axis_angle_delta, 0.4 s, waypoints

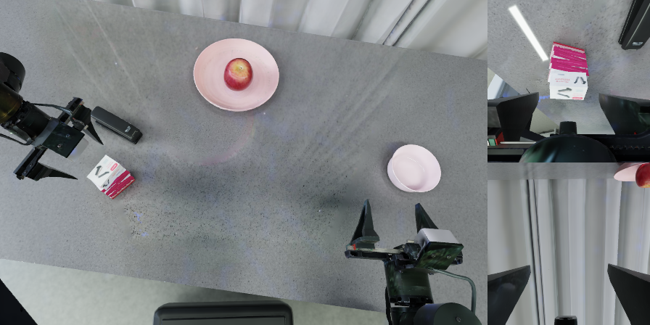R 245 -270 231, 99 -6 -14, 7 100 3, 85. L 355 287 136, -22 -46 -86, 89 -45 1, 81. Camera 150 7 715, 33 -6 -94, 0 -100 6

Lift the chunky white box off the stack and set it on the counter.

left position: -0.3 -0.2 -0.6; rotation: 0.17 0.16 -0.97 5.7; gripper: 8.0
